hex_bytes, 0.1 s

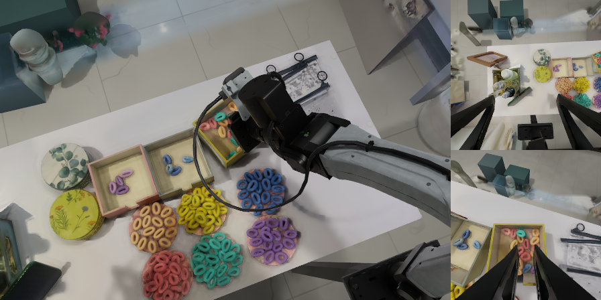R 22 665 279, -43 74 51, 76 -1 65, 25. L -377 440 -1, -16 88 45, 95 1 32, 98. Camera 759, 0 96 29, 100 0 0

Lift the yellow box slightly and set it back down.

7BD86E85F7EA81281CC24800800800800800800000
